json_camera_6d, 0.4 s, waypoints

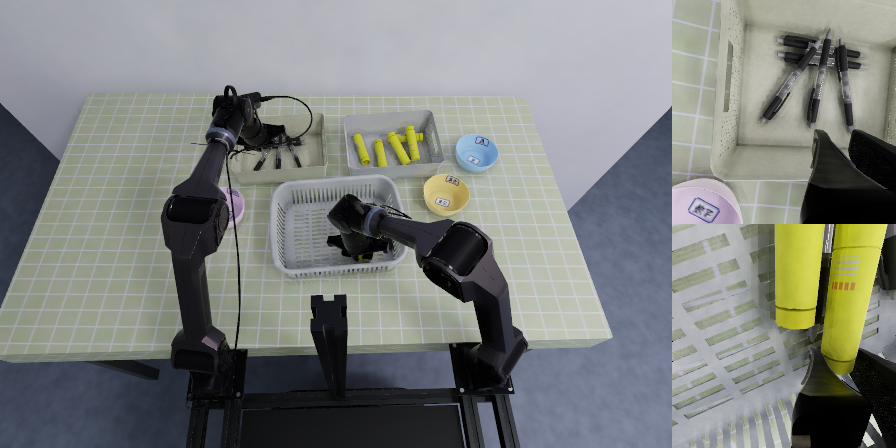R 67 82 951, 24 51 83, 94 9 -33, 24. L -187 -205 997, 8 14 99, 98 -18 -6, 21. Camera 894, -2 -48 -87
{"right": {"position": [0.067, 0.082, 0.951], "rotation": [0.246, -0.855, 0.457, 0.939, 0.094, -0.330], "gripper": 0.024}, "left": {"position": [-0.187, -0.205, 0.997], "rotation": [-0.172, -0.973, 0.151, 0.982, -0.182, -0.056], "gripper": 0.021}}

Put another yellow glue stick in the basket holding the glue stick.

{"right": {"position": [0.063, 0.051, 0.898], "rotation": [0.243, -0.874, 0.421, 0.962, 0.163, -0.217], "gripper": 0.014}, "left": {"position": [-0.186, -0.199, 0.989], "rotation": [-0.191, -0.967, 0.168, 0.978, -0.202, -0.051], "gripper": 0.022}}
